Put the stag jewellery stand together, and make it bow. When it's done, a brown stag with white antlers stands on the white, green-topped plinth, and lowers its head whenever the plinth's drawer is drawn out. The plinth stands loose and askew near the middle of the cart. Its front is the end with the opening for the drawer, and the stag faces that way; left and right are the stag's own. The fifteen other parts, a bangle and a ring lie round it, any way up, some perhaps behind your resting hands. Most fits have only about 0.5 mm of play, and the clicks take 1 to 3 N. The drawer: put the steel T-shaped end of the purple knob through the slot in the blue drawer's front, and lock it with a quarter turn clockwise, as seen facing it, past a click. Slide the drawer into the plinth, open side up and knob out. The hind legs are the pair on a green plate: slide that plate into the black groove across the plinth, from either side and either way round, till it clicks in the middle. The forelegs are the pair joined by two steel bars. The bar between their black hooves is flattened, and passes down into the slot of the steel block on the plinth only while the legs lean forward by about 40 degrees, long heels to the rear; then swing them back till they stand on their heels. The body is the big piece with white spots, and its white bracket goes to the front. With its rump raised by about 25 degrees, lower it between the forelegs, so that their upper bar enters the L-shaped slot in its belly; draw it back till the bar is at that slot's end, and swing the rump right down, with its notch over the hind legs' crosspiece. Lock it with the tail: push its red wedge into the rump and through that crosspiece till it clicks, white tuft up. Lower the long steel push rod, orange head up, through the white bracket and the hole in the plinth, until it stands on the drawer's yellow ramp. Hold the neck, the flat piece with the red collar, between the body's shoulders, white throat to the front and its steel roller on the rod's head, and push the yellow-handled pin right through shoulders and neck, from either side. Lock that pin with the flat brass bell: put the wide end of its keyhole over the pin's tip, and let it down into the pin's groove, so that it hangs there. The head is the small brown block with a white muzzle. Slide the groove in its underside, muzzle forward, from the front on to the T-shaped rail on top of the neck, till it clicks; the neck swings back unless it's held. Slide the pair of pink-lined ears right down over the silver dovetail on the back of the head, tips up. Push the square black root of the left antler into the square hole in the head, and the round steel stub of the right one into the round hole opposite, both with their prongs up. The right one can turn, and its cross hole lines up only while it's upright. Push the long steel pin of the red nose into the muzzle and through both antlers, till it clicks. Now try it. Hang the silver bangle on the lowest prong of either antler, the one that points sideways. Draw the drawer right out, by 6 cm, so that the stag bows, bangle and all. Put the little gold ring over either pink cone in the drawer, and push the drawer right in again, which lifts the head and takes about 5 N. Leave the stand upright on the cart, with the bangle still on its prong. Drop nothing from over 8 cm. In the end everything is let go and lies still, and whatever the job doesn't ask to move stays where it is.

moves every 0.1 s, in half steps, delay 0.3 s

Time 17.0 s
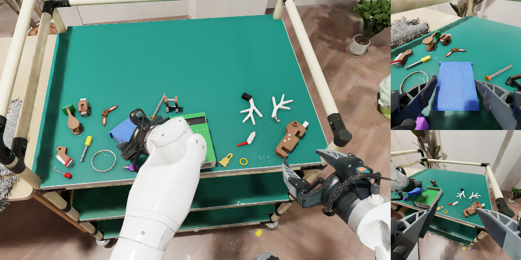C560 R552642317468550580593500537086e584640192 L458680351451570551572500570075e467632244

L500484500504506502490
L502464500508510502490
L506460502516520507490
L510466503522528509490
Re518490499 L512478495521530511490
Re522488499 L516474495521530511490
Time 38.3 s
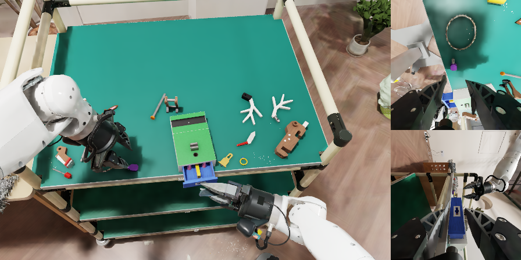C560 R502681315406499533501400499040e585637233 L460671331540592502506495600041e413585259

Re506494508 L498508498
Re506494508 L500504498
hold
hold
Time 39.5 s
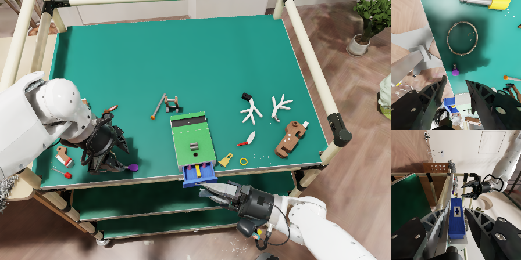C560 R502681315406499533501400499040e585636234 L458673330538593501508496600041e413586259

L500520500498498500490
L502536500496496498490
L502534498496496498494
L502526500
L504522502498498498500
L504522500
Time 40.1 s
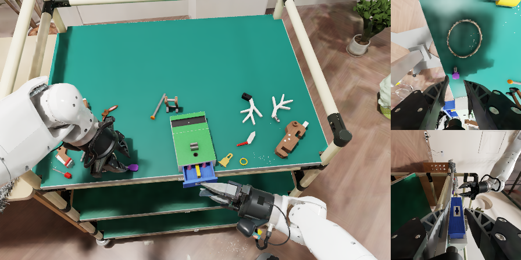C560 R502681315406499533501400499040e585636234 L458677330538592500507497600032e415588260

L502518500
L502508500
L502508500
L504510502
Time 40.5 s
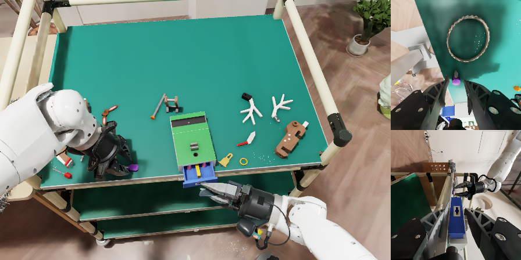C560 R502681315406499533501400499040e585636234 L458682330539592499506498600031e417591261

L506514500
L506512502
L504506500500498500468
L502500502500498500468
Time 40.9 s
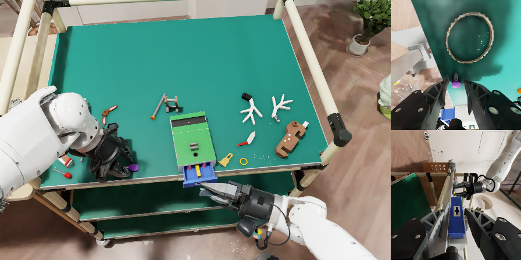C560 R502681315406499533501400499040e585636234 L459684330539592499506498600031e418592261

L500498500500500498482
L498498502500500498483
L498498502500498500483
hold
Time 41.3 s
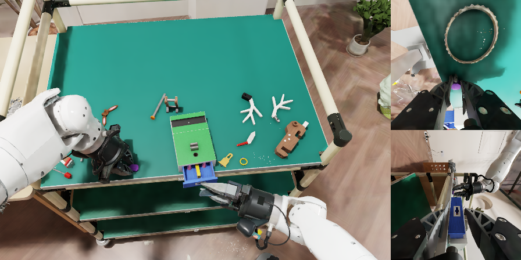C560 R502681315406499533501400499040e585636234 L460685330539592500505498600017e418593261

hold
hold
hold
R531476478498502502492 L508468502500496500490
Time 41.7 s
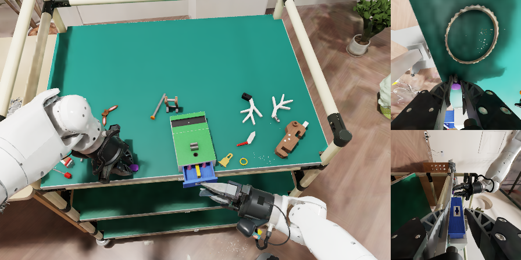C560 R502681315406499533501400499040e587635233 L460685330539592500505498600017e418592261

R563452455498504502492 L514438501498492500490
R584444458496504502500 L550424509500488498490
R586440473 L579428512500484496490
R576450494498502502489 L586444509500490496490
R564460507498504502489 L578460508500494498490
R557464513498502502494 L574470506500494500490
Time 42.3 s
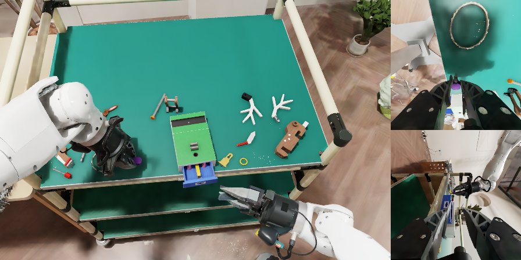C560 R515672309407498536502400501033e598630225 L465675331539592502496500600017e416587261

R536478508 L548480505
R533478522498502502500 L550480505500496498490
R540472532e513476519 L560480507498492498490
R554466545500504500500e515470525 L576474508500494498490
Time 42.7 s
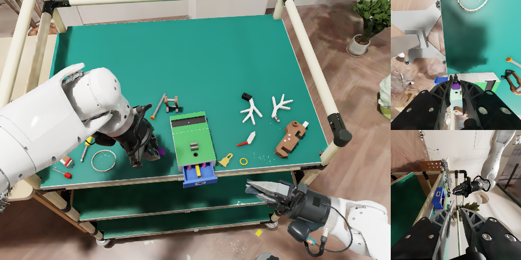C560 R528664310407498538504400503022e606623223 L480667332540592504490500600017e420585263

R531482526 L548482507
R510484535498502500500 L548484507500496500490
R501482552496502502500 L560482507498492500490
R502474568498504504500 L578476508500494498490
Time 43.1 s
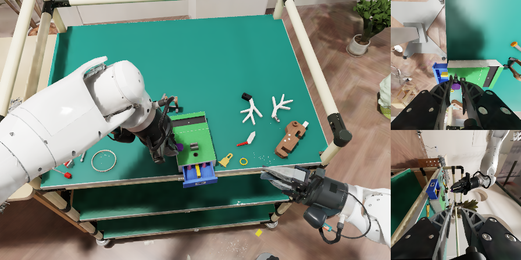C560 R536659317408497540505400504022e608619226 L491663333540591505486501599017e425584266

R504482544 L548484507
R490490536e492492530 L548486507500496498490
R476496537498502500500e486494535 L558486509498490500490
R468496538 L570484506498492498490
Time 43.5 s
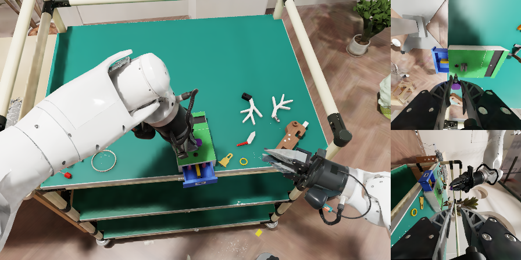C560 R537655326409497542506400506022e605620231 L502660335540591506481501598017e432584268

R477498527 L550488505
R489498511 L538492504500494500490
L536494504498490500490
L536494500498492498490
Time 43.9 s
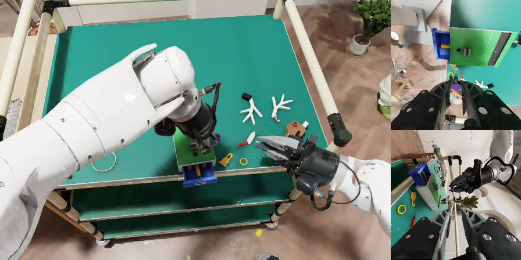C560 R534654334410497543506400506022e603620237 L512657336541591508476502597017e439584270

Re508484508 L526496501500494498490
Re507482510 L522498499500496500490
L520498499498496500490
L520498499
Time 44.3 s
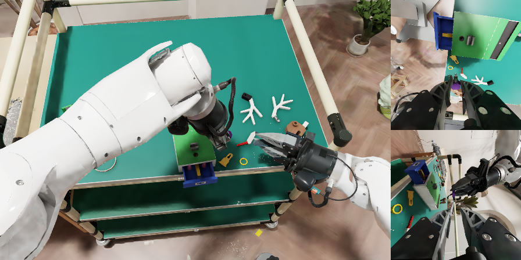C560 R533654335410497543507400506022e602620238 L518656337540591510471503596017e443584271

L516498501500496500490
L518498501500494500490e514488503
L516498499e512486503
Re506486508
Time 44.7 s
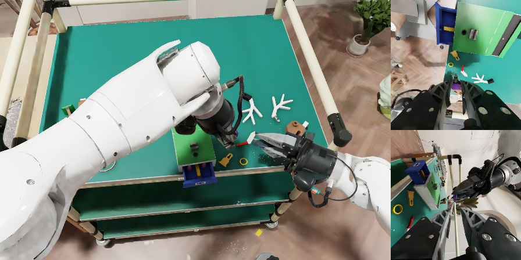C560 R533654334410497543506400506022e602618239 L521655338540591511468503595017e446584271

Re506488508
hold
hold
hold
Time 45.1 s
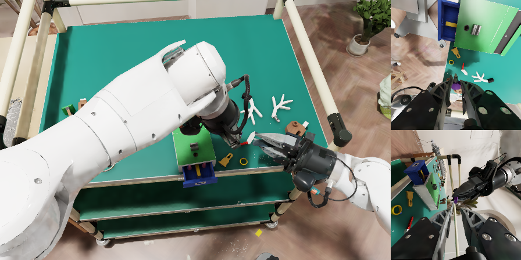C560 R533654335410497543507400506022e603617240 L524655338540591511466503594017e448583271

hold
hold
hold
hold
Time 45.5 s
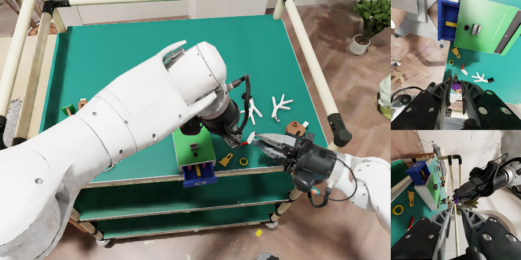C560 R533654334410497543506400507022e603617240 L524655338540591511466503594017e448583271

R487498509500502502500
R477498515
R477500511
R485500509
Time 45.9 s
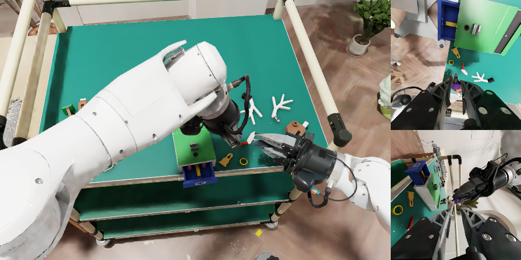C560 R532654335410497543507400506022e603617240 L524655338540591511466503594017e448582271

R485502509500500502500
R483500509
R490502505e497492512
R492500506e499490512
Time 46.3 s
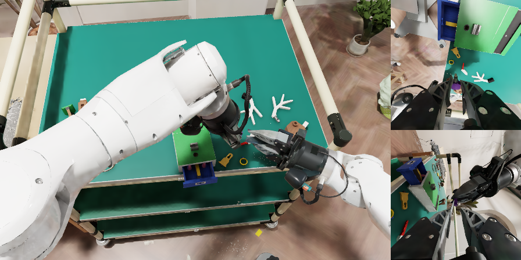C560 R528653337410496543508400506022e601618242 L524655338540591511466503594017e448582271

R490504505
R488502507
R492502504500500500478
R498502502500502500478
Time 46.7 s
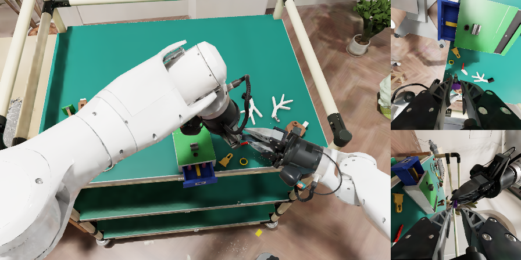C560 R526653338410495543509401506022e600617244 L524655338540591511466503594017e448582271

R500500502500502500491
R500500500500500500493
R500500500500500500493
R500500500500500500493
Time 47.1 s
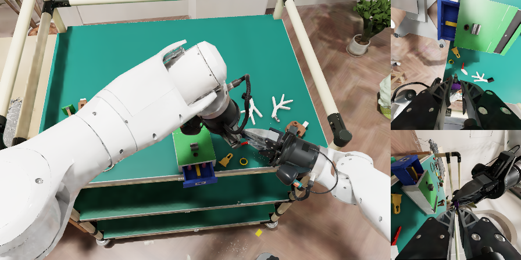C560 R524654339410495543508401506008e599617245 L524654338540591512466503594017e448582271

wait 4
L500502498498500500514
L500502498498500500513
L500500500500500500510
hold
hold
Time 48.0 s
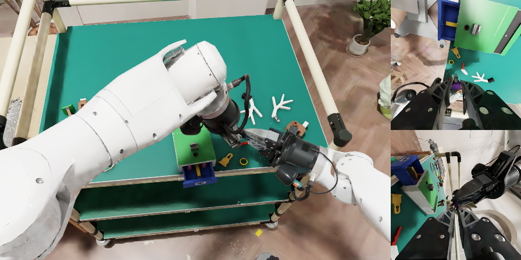C560 R524653339410495543508401506008e599617245 L524655338540591511466503594023e448582271

hold
L480478499500504500500
L458456498502508500500
R500496500494506504493 L438478507504508502500
R500492498486510507493 L434514506504510502500
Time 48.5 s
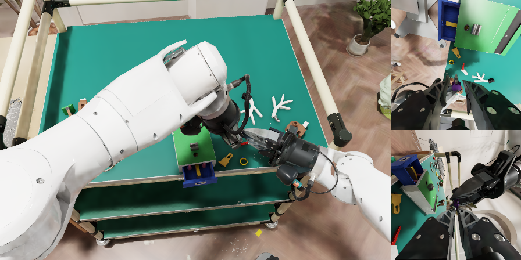C560 R524653339410495544508401506008e599617244 L523654337540591510467504594029e447582271

R498490494484512507493 L430534502502508502500
R496492494492508506493 L454522502
R495496490492506506493 L460530502500504502500
R496496492485512509493 L456542502500508500500
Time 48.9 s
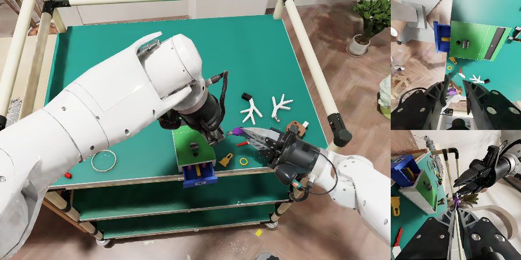C560 R525653339413496549512402512008e601617242 L512652338540591510473501596029e440579270

R495494490483514509493 L440556507500506502500
R493496490490508505493 L458536506e492504498
R491498483486510507493 L474542503500506502500
R491502481477520513493 L475554509502510502500
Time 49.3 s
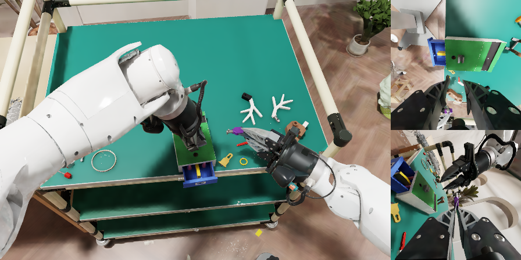C560 R525652338418496557519404520008e605616238 L503659338541591508478501598029e436581270

R484508469473520515493 L484544503500506502500
R480512465473520515493 L494518500
R480514463473520515493
R478516459473520515493
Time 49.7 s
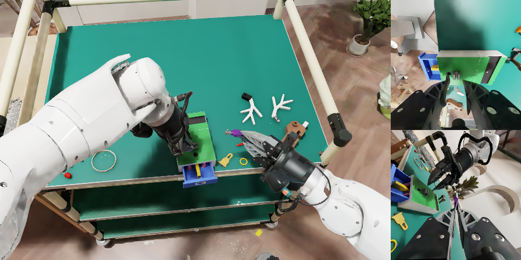C560 R524652336425499567529409530008e608615233 L498668339540591507483500599029e436584269

R480520459473522515493
R478522459473522517493
R476524457473520517493
R474524457473520515493
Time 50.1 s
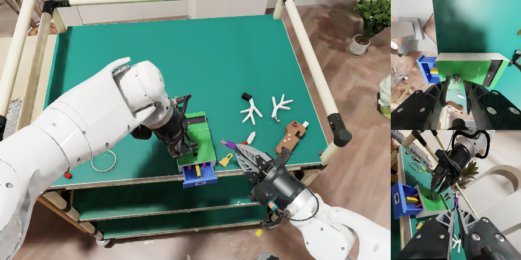C560 R521656330438506578543420541008e610615228 L497669339540591507483500599029e437585269

R474526459473522515493
R472528458473522517493
R472530458473522517493
R474530461473522517493
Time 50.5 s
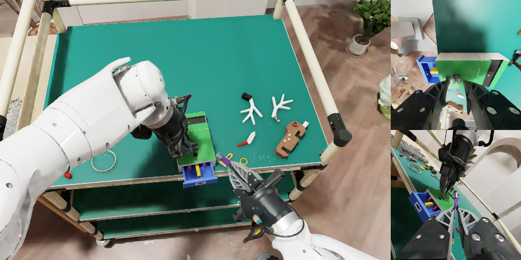C560 R517662322451517585559434547008e609619224 L497669339540591507483500599029e437585269

R476528463473522517493
R478528467473522515493
R478526471473522515493
R477526473473522517493
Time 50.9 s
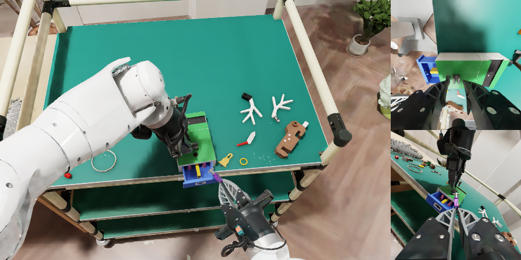C560 R513669314463530588574451547008e604626221 L497669339540591507483500599029e437585269

R479524477475522517493
R483522481475522515493
R489510489485514509493
R490506493485514509493
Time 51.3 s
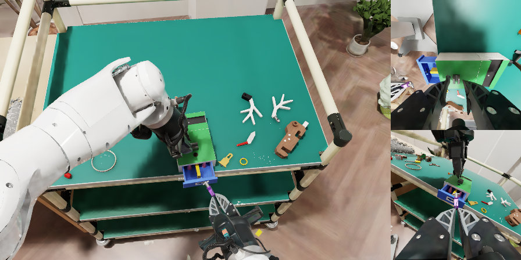C560 R509675308474544586585469542008e596633217 L497669339540591507483500599029e437585269

R490514493479518511493
R490508497485514509493
R494508502485514509493
R496512502479518511493
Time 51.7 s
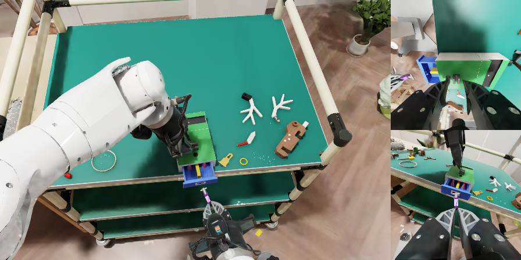C560 R507679305480554582592481535008e589639214 L497669339540591507483500599029e437585269

R494506504483514509493
R497504510483516509493
R499504512479520511493
R497500512485516509493
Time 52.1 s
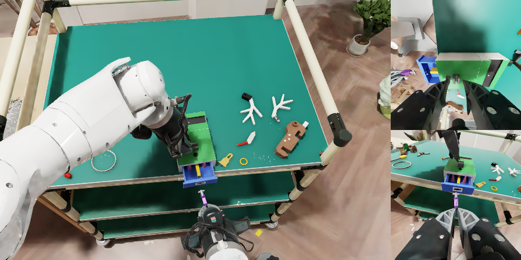C560 R505681305484563576596492526008e581643212 L497669339540591507483500599029e437585269

R500500508494506504493
hold
hold
hold
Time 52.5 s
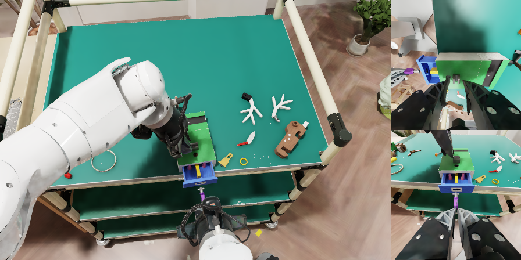C560 R504681306488571570599501517008e573646211 L497669339540591507483500599029e437585269

hold
R500500506 L504508500
R500500508 L506514502
R500500508 L506520500
R500500508 L506518500
R500500504 L504512500
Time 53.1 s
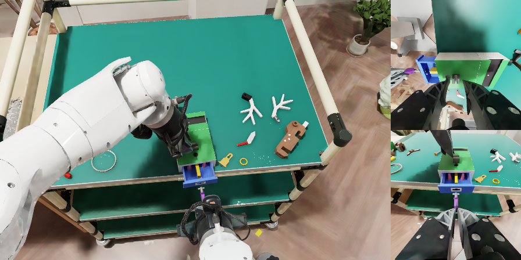C560 R504682307488571569599501516008e572647212 L498670340540591507483500599029e437585270

R500500504e509496515 L504512500
R500502506e511496517 L504516500
R500500508 L506516498
L502510498500500500471
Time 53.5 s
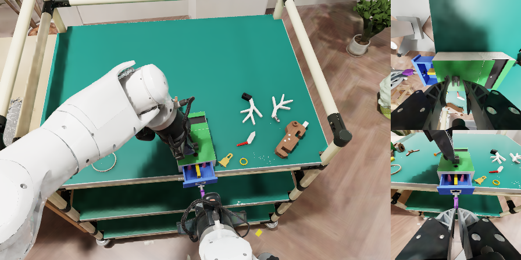C560 R504682308488571569599501516008e572646213 L499672340540591507483500599029e440587270

L500506500500500500471
L500504500500500500484
L500504500500498500483
L500504500500498500483
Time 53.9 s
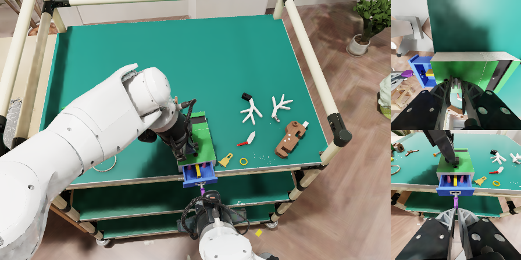C560 R504682309488571569599501516008e573646215 L500674340540591507484500599017e441588270

hold
hold
hold
hold
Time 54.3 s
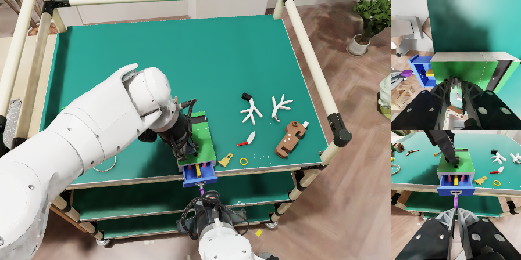C560 R504682309488571569599501516008e573646215 L500674340540591507483500599017e441588270

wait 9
R500500504498500502493
R500500508
R501498518
R499500522
R497500526 L500504498
R496500528e500496528 L500504498
R496500528e502494528 L498504498
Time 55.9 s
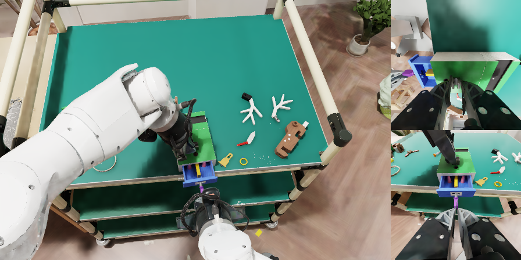C560 R504682311487572569599502516008e573646217 L500674340540591507483500599017e441588270

R499498526 L500504494
R499498522 L502504492
R499498512 L502504492
R501500510 L502502494
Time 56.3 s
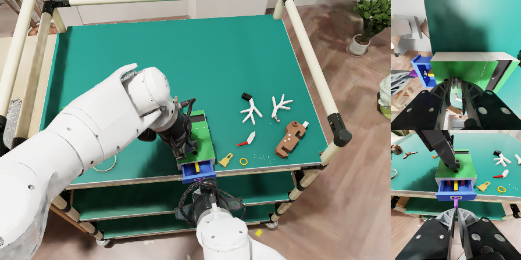C560 R503682316487572568599502516008e572646221 L499674341540591508482499598017e441588270

R499500512 L502502494
R499498516 L502502494
R499498518e505494520 L502504494
R501500512e509492517 L500502496
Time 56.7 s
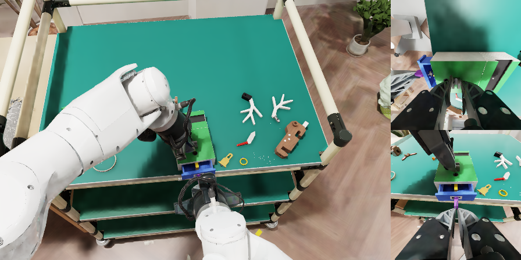C560 R502682319487572569599502516008e571645223 L499674341540591508482499598017e441588270

R504500506 L500502496
R502500500 L502502496
L502502496
L500502496
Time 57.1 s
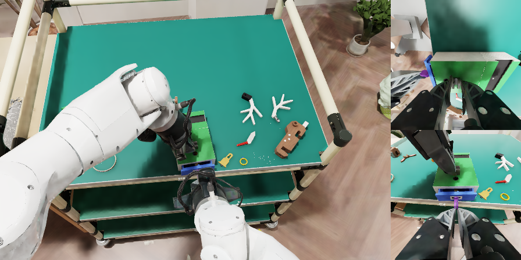C560 R502682321487572568599502516008e571644226 L499674341540591508482499598017e441588270

L500502496
L500502496
L502502496
L502502496
L500502496
L500502496
L500502496
L500502496
L502502496
L500502496
L500502496
R500500504 L500502496
R500500508
R499500510
R497500510
R497500510
